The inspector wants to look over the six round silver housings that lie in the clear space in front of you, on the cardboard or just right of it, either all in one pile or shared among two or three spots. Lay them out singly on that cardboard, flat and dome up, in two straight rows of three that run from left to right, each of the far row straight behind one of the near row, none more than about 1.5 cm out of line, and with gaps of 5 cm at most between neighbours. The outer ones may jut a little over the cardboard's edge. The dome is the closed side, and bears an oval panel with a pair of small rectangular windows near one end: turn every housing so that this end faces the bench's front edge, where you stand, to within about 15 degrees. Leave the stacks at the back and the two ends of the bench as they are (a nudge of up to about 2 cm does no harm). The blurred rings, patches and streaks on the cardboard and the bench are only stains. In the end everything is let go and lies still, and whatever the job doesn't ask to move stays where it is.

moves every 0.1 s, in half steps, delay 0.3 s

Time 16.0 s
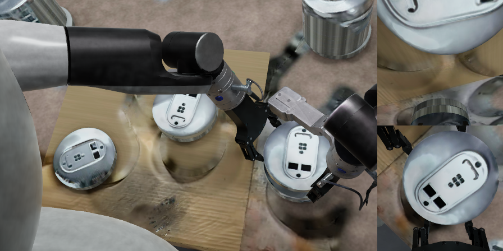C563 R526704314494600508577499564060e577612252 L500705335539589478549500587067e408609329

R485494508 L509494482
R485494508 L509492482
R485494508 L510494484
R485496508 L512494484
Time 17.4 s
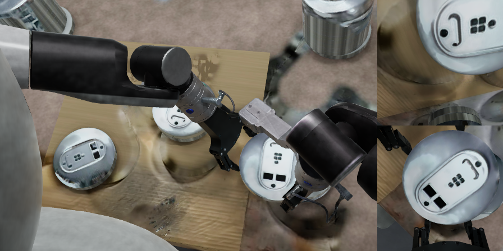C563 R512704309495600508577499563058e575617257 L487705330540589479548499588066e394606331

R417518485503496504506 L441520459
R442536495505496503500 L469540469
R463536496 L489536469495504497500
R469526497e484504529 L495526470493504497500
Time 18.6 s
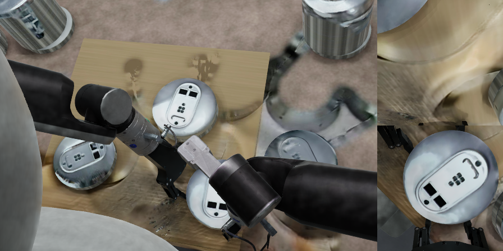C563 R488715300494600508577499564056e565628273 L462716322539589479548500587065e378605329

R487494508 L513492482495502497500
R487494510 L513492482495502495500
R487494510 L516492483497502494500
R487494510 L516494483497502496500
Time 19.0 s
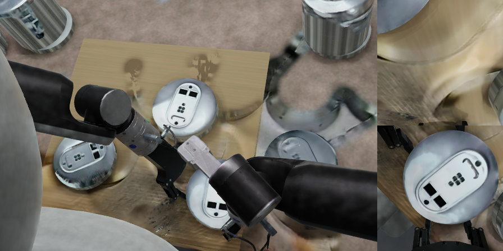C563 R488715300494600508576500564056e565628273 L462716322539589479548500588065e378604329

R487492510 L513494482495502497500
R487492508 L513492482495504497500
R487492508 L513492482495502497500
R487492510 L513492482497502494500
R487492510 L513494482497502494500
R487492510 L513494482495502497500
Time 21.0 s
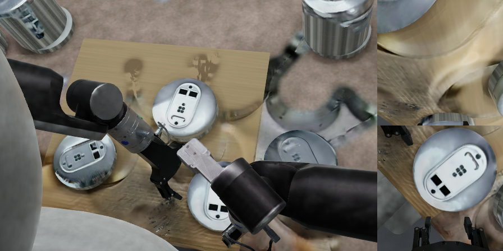C563 R488710297493599508576500565059e566624274 L460711321541588477549500587068e373601328

R391494576510460511500e428494593 L368496521502458510500
R396498573509458509500 L367496519502458510500
R393498576507458509500 L369498519502458512500e398502407
R390498572506458509500e410464583 L372496520502458512500e405510398
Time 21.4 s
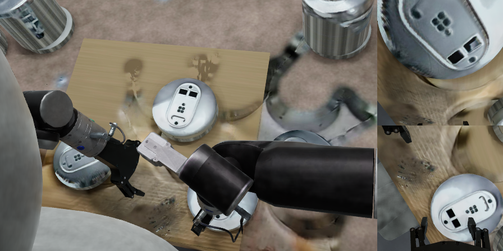C563 R471709306485598510560501580069e557626286 L438709323539591488529500596068e355596320

R389498576506460509500e402444584 L377498516500456510500
R393496580507460509500 L381498517500458510500
R406496572507466507500 L397496516499464508500
R418498560505470505500 L413496514499470506500e466510428
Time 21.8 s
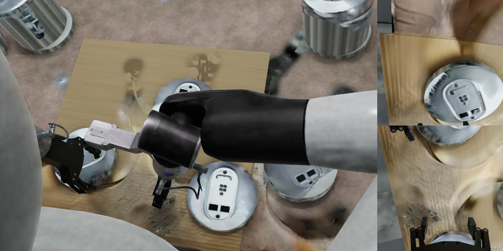C563 R449709321474596507533502594069e540623302 L410709327533594500499500600068e336595302

R436500545503478504500 L433498511499476506500e477514445
R451500536503484504500 L448502506497480505500
R475502518502490502500 L474502502498490502500
R495502505 L490500502
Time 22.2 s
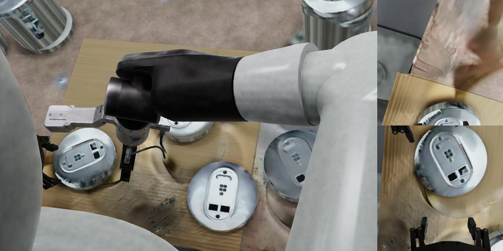C563 R430709333467594503510501599069e523614312 L391709331526596507476500597068e327595287

hold
hold
hold
R492510499 L500510500
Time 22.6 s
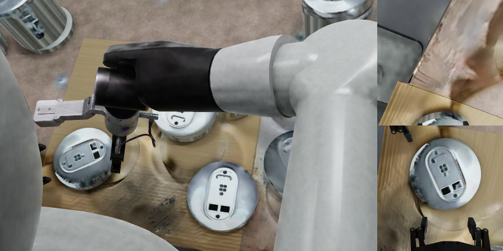C563 R426709337465594502505500600069e516613313 L386709331525597508470500595068e326596284

R483520497 L500520498
R489532496 L500530498
R497538496 L499536496
R497534496 L503532495
R493526493e493532491 L505526495
R487514494e493530491 L510516498
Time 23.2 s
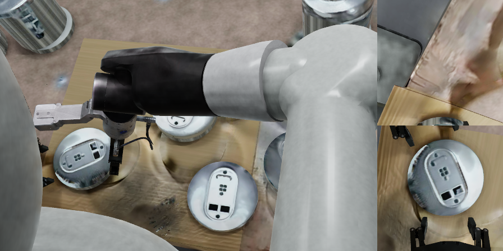C563 R424713337465594502504499600069e514615313 L386713332525597508470500595068e327597286

R479502493 L514508500
R473496498 L518502501e505512507
R471494497 L521500503e505512507
R481492497498500502495 L516500499500500500495
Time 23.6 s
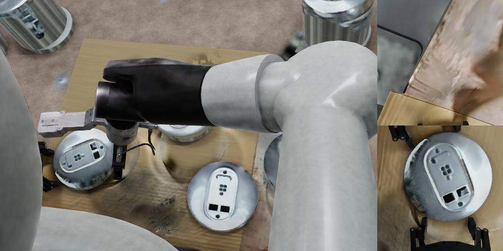C563 R423718336466594502504499600069e512620312 L387717331524597508470500595068e329598290

R483492497499500504495 L514496498500502498495
R483490495499500504495e501516494 L514494498499502496495
R483490495499500504506e503518493 L516492497499502496492
R483484495 L516488497499502496492
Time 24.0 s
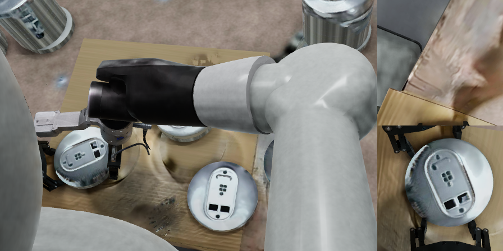C563 R421718337467595502504499600069e510620312 L388718332522597508469499595068e329599291

R483480495 L518484497499502496492
R481472497499500504506 L518478497499502496493
R482464499 L516472499501502496495
R480470499501498506500 L516480501
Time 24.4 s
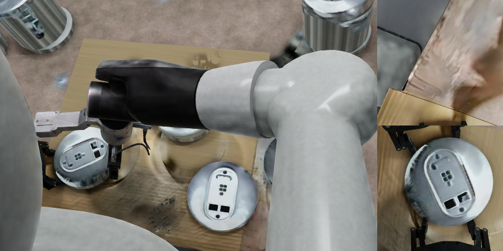C563 R422718336468595502505500600067e511622311 L388717332522597508469500595062e329599291

R480480499501498506500 L516488499
R479486497501500506500 L516492499
R479486497499500506500e502508498 L516494499
R479486495499498506500 L516494497
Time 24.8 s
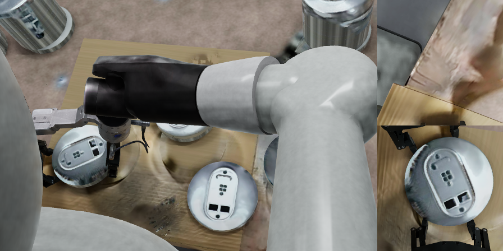C563 R422715336469595502505500600067e511621312 L388714332522597508469499595058e328598289

R479486495499500506500 L518494497
R479486495499500506500 L518494497
R479486495499500506500 L516494497
R479486497499498506500 L516494497
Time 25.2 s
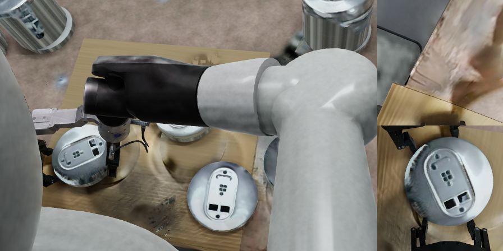C563 R422715337469595502505499600067e512621312 L388714332522597508469499595058e328598289

R479486497499498506500 L518494497
R479488497499500506500 L518494499
R479488497501500506500 L516494499
R479486497501498506500 L516494497
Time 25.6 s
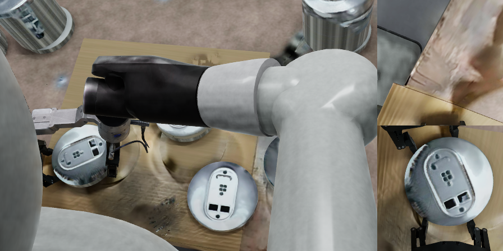C563 R422715336469595502505500600067e512621311 L388714332522597508469499595058e328598289

R479486495499498506500 L518494497
R479486495499498506500 L518494497
R496486485499504506500 L531496493499508494500
R512488474499512506500 L547496489499514494500
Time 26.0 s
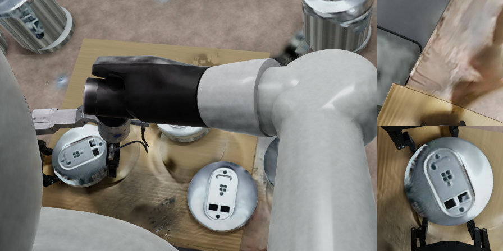C563 R422715337469595502505499600066e512622311 L388714332522597508469499595058e328598289

R539490453499522504500 L575498478499526494500
R557490440498528502500 L595498471499534492500
R564492433497532505506 L604498465499536492495
R564492431497532505500 L605500463499536492495
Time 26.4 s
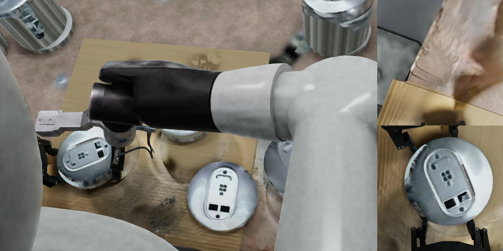C563 R427715334470595505512498599066e518625309 L392714331523597507474499597058e330599292

R553492441497528505500e568538441 L596500465499532492495
R541492451497524505500e554516457 L584498470499528492500
R526490470501516504500 L567494477499520492495
R513490478499512506500 L553494479497516494500e532494535
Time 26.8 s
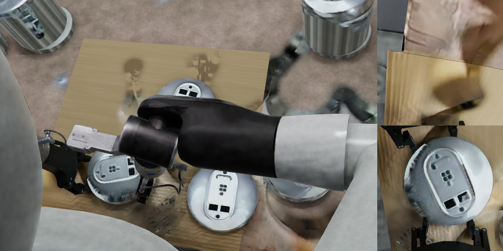C563 R443715321474596511534498594065e535636297 L409715326526597501497499600055e336601302

R494490491499506508500 L537498488497510494507e524492526
R484494503501502508500e501474520 L525500494499506494500
R480490503503502506506e496474525 L519498493499502494500
R483486507 L521494493499502494500
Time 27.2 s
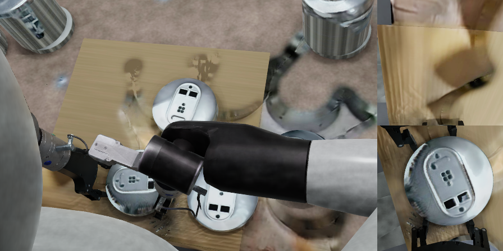C563 R451716314476596512543499590064e543638291 L418716323527596498508500600053e342602309

R480488503501498506500 L519494491499502494500
R480488503501498506500 L519494491499502494500
R480488501501500506500 L519494491497504494500
R480488501501500506500 L519492491497504494500
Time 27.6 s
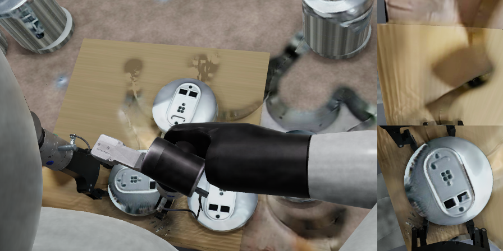C563 R452716314476596513544499590064e543635293 L418716324527596498509499600051e343601310

R480488503503500506500 L519492491499502494500
R480488503503500506500 L519492491
R480488501501500506500 L519494491
R480488501501500506500 L518494489497504494500
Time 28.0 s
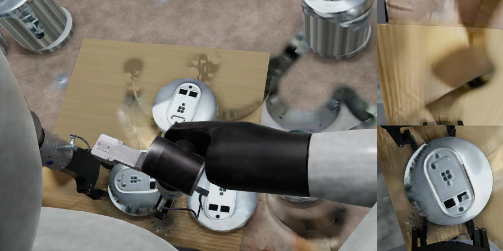C563 R452716315476596513544499590064e543635293 L418716324527596498509500600051e343601310

R480490501501500506500 L518494489497504494500
R480490501501500506500 L519494491
R480488501501500506500 L519494491
R476492500501500506500 L514498488
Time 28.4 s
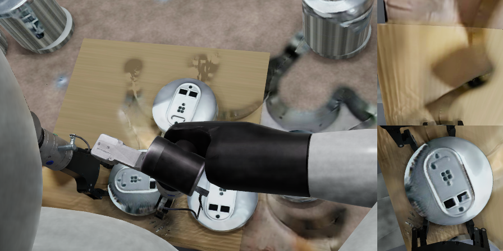C563 R452716315476596513544499590064e543635293 L418716324527596498509499600051e343601310

R471498497501500506500 L512502484
R483502497501500506514e497480517 L502502489499502496514
R495502497501500508500e507470517 L493504495
R504496497503498504496 L495500497497502496496
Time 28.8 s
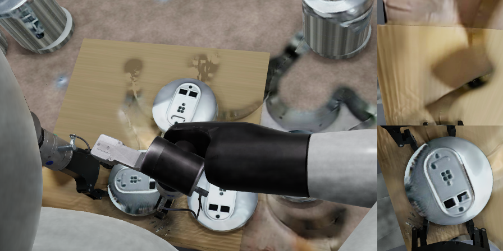C563 R452717314476596513544499590064e543635293 L418717324528596498510499600051e343601310

R508494501 L494496501498500498492
R506468499 L494468503500500500492
R506442499e511458517 L496444503
R509452517502488502508e512438526 L502456498502486500515
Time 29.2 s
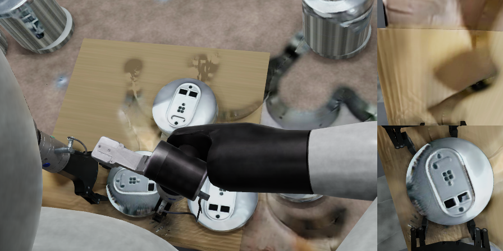C563 R451717314473595514544500590065e544631295 L417717323529596497511500599058e342601309

R523482529504474501508 L503480493502474500516
R536494551502462500505 L513490490500462500511
R542492572502452500500 L521492495498450500500
R538486585504448499500e484400537 L525490490498448500500
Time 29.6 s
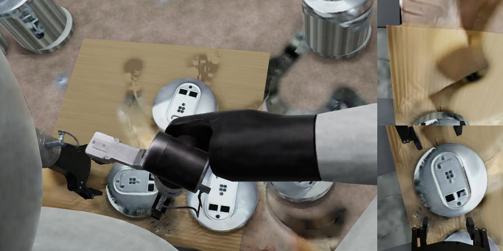C563 R452709314471595511538501593066e546623298 L417709323529596499504500600062e338599306

R531486578504446497500e469416535 L523490482498450502500
R519488568506448497500 L524492474498450500500
R509490557504448499500 L525494468498450500500
R497494545502448500500 L524496460498450500500
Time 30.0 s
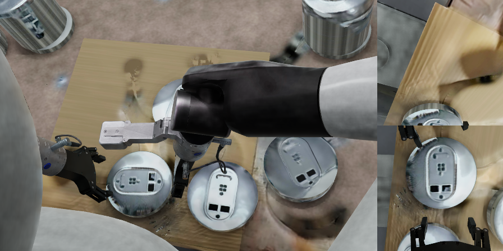C563 R457708325467594499503502600069e545608304 L420707322526596510467499594068e337604303

R490498540502448500500 L523498456498450500500
R476500526500448500500 L520500450496450499500
R471504519500448500500 L520502446496450499500
R465508508500454500500e444524515 L516508447496456501500
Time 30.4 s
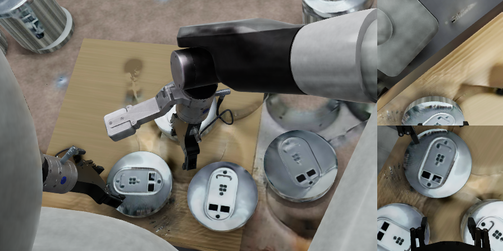C563 R458706335469594488463500593069e535599310 L424706317519596519433499574068e340611304

R465512499500462500500e449532510 L516510449496464499500
R459510494499470504500 L511512458496472499500
R465510493498476502500 L507514465498478500500
R479506495498488502500 L505508481498488500500
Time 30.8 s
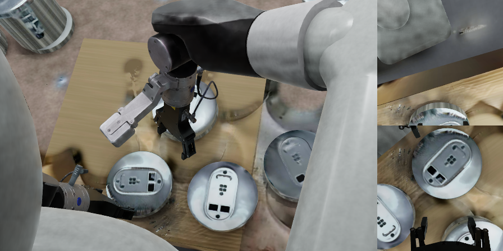C563 R454707338476594478433501574069e523601314 L427707308512596524411499546068e345620306

R489502498 L502504489e507500509
R496500501 Le503494508
R496498501
R496498501
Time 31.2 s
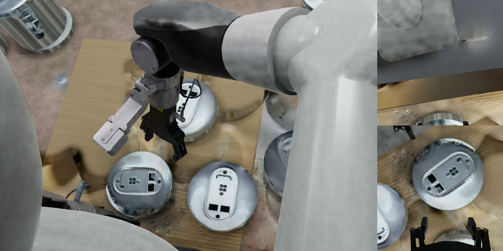C563 R449709337478594473423500564069e517604315 L428709302509597523406500534068e348626306

R496498501
R496498501
hold
hold
hold
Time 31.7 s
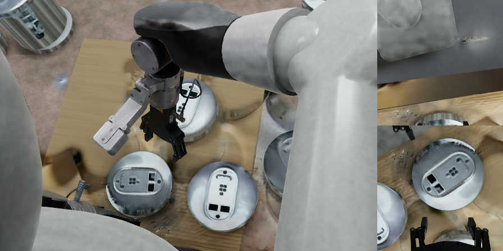C563 R449709337478594473423500564069e517605315 L428708302509597524406500534068e349625307

hold
R495510497 L501510504
R489520494 L499520506
R491530493 L499530504
R499538496 L498536498
R503534493e499534494 L500532500e514500514
R502528489e503532493 L502524502e517494520
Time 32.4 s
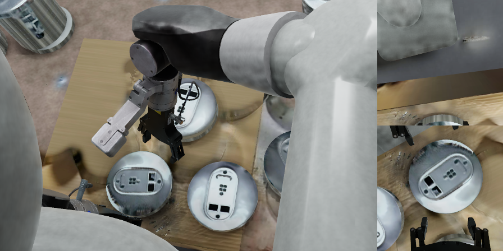C563 R447711337477594474423499564069e516607315 L428711304509597524406500534068e349625307

R492514487 L506510513
R494506487 L506504513
R491502483 L511500517
R491500479 L513496520
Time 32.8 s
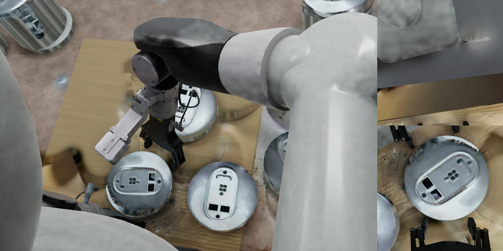C563 R447717336478594473423500564069e515612314 L428717304508597523406500534068e351626309

R494500487500500500495 L508492515502502500495e513484520
R494500489500500500495e508514497 L508490515504500497495e511480520
R494498489498498500495e507516495 L508490515504500497492
R491498483496498503492 L507490509504500497492
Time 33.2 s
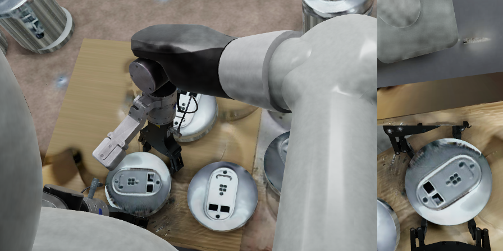C563 R446718334478594474424500565069e516612314 L429718305507597522406500534068e353626310

R490494485496498503495 L508486511504500497492
R490490485496498503493 L506482513504500497494e506480515
R492482487498498502493 L508476515504502497495e509472519
R492476489498498502494 L511470517506502497495
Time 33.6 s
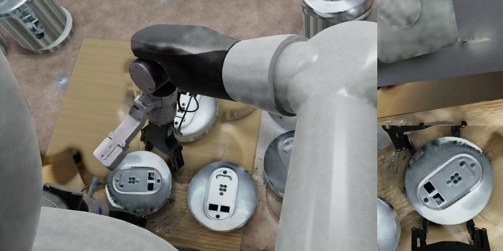C563 R446717334479595475424500565064e517614313 L429717305507597522406500534062e354623313

R490482489496498503495 L511478517506500497500
R490492487 L511488517506500497507
R490496487 L511492517506500497500
R490496487498498502507 L511492517505500495500
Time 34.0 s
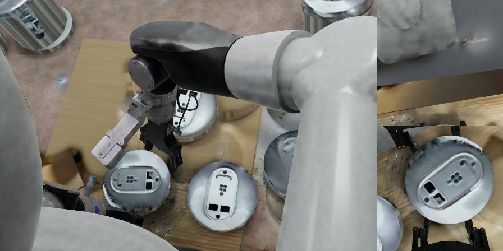C563 R446715334479595475424500565061e518612313 L429714305507597521406499534059e355620315

R490496487 L511492517505500495500
R488496488 L511492517
R490496487 L511492517
R490496487 L511492517
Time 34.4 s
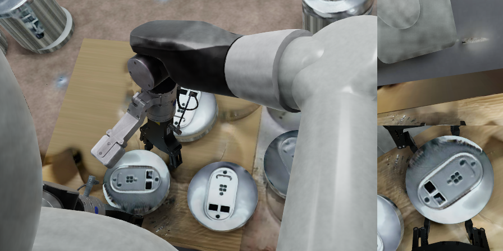C563 R447715334479594475424500565060e518612313 L429713305507597522406499534059e355620315

R490496487 L511492517
R488496490 L511492517
R488496490 L511492517
R488496488 L511492517
R488496488 L511492517
R487496492496504503500 L504492524504504497500
R485496496496508503500 L499492531504510497500
R482496503497518505500 L487494543504518497506
R479496505497526507500 L480494550502526498500
R477494508495528507506 L476492554502528498500e471444495
R475492508495528507500 L478490554502528498500e474448492
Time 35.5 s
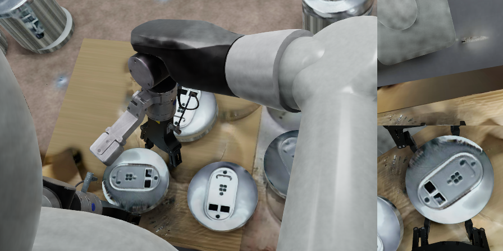C563 R447715335478594476428501569060e518612313 L427713307508598520408499540058e353617314

R471492511497528507500 L479490558504528497500
R471492509497526509500e515526490 L481490556504526497500
R469490507497526509506e515528490 L480492552502526498506
R468492505497528509500 L482492551500528498500
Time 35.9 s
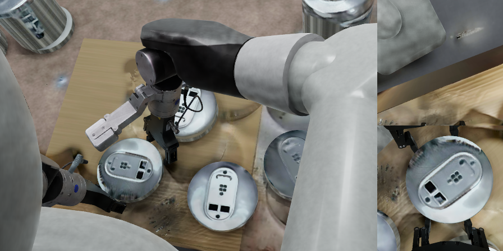C563 R445715339472594480444501583057e521614312 L421714315511598516419500558057e347608312

R464490506497526509500 L482492551500528500500
R464488506497526509500 L484490549502528500500e488488488
R462486506500526510500 L486492549502528498500e488494488
R465488508500526510500 L489492546499526496506
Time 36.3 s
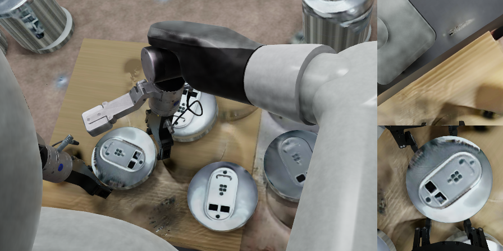C563 R443715342467593486463500593055e524618311 L414714324513598512432500574056e343602310

R463488508497526509506 L491492546500528498500
R463488508499526508500 L491492548500528498500
R461486508501526508500 L493494546500528498500
R461486508500526510500 L495494543500530498500e507496509
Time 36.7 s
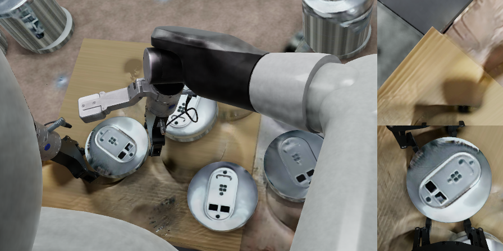C563 R440715345462592493483500599055e525621309 L407714333513599509449499586055e341599309

R461486510500526510500e497538484 L497494543498530498500e509500509
R461486510499526508500 L498494541498528498506
R459486511501526508506 L500496540500530498500
R457486511502526510500 L500496538498530498500
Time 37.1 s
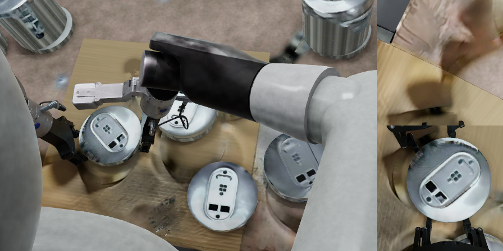C563 R436715348459591502504500600054e525626307 L402714343512599505468499595054e343596311

R455486511502526510500 L500498536498530498500e519500517
R456484513502526510500 L500498538498532498500e519504515
R456484513503526508500 L501500534498530498500
R454484515503526508500 L503502534498530498500
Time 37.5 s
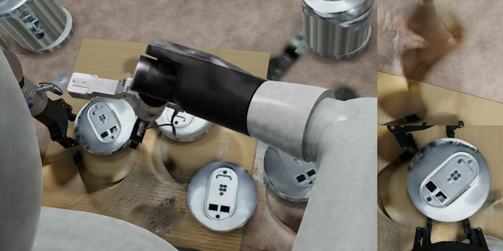C563 R432716351459590511526500597052e524634303 L397714353511599503488499599053e347594314

R452484516504526510506 L501502532496530499506
R452484518504526510500 L503500532498532500500
R452484518504528510500 L505502530498532500500
R453484520504528510500 L507504529496532499500
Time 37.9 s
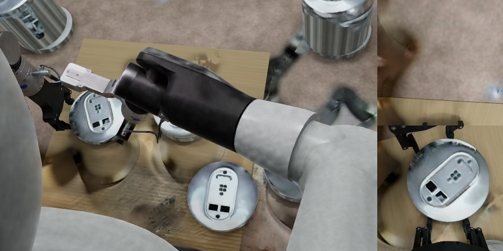C563 R427716354461590521545499589052e519642299 L393714363509600501509499600052e351595318

R453484520504528510500e454516489 L506506527496532499500e545502525
R453484520503528508500e452508493 L508508525496532501500e547502525
R457482525507522505500 L509504521496526501500
R461482520503518508500 L512506512496522499506
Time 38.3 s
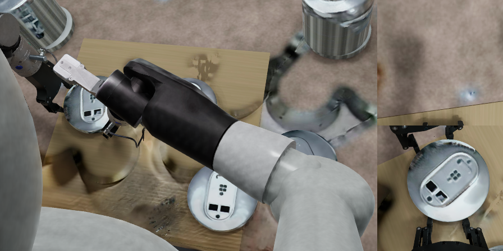C563 R421716357464588530563499578051e511649294 L390714373507600500530498595051e357595322

R468484515503514508500 L514508502496518499500
R472482515503510508500 L517508495496514499500
R478486512503506506500e496486515 L518512489495510497500
R483490511505502505500e505480521 L522516484495506495500
